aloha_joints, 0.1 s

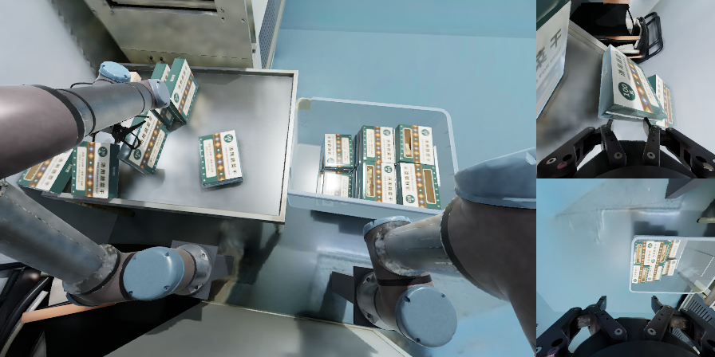R joints 15 -99 107 -108 -62 -70, 371 -684 333, 50 -3 -87, 3 100 -1, 88. L joints 105 -66 109 -113 -50 -6, 397 722 82, -40 56 -73, -10 76 64, 60. Camera 73 8 766, 34 10 -94, 13 -99 -6
[1.828, -1.160, 1.897, -1.974, -0.874, -0.112, 0.69, 0.264, -1.723, 1.859, -1.878, -1.084, -1.228, 1.00]

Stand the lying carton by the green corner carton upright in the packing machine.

[1.749, -1.183, 1.934, -1.793, -0.687, -0.321, 0.83, 0.264, -1.723, 1.859, -1.878, -1.084, -1.228, 1.00]
